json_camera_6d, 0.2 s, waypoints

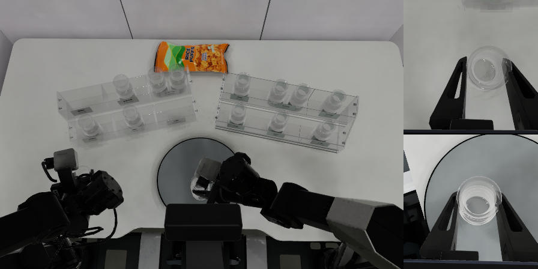R -2 116 784, -70 1 71, 37 -85 38, 37. L -280 94 791, -21 -37 91, 97 -22 13, 38. Camera 865, -1 -36 -93
{"right": {"position": [-0.002, 0.116, 0.784], "rotation": [-0.604, -0.532, -0.594, 0.373, -0.847, 0.380], "gripper": 0.037}, "left": {"position": [-0.280, 0.094, 0.791], "rotation": [-0.151, -0.904, -0.399, 0.966, -0.220, 0.133], "gripper": 0.038}}

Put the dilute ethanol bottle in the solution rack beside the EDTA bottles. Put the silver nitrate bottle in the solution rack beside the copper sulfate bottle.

{"right": {"position": [-0.033, 0.018, 0.779], "rotation": [-0.481, -0.673, -0.562, 0.642, -0.707, 0.298], "gripper": 0.020}, "left": {"position": [-0.290, 0.001, 0.741], "rotation": [0.101, -0.903, -0.418, 0.988, 0.140, -0.064], "gripper": 0.020}}
